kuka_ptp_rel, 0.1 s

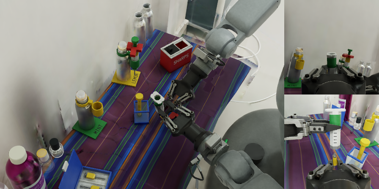R joints 5 36 -77 107 54 -4 -4, 406 11 74, 30 78 -55, 94 -33 4, 10. L joints 88 -69 -3 -113 -16 -16 -10, 412 40 166, 94 -34 3, -34 -91 23, 25. Camera 141 676 1068, 29 -55 -78, -89 -46 0

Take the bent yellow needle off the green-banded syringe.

R: PTP_REL {A1 0.33, A2 -1.94, A3 -0.01, A4 -0.74, A5 -0.22, A6 1.92, A7 -2.83}
R: GRIP(0.0)
L: PTP_REL {A1 0.07, A2 0.02, A3 0.03, A4 -0.07, A5 -0.01, A6 0.08, A7 -0.01}
L: GRIP(0.0)
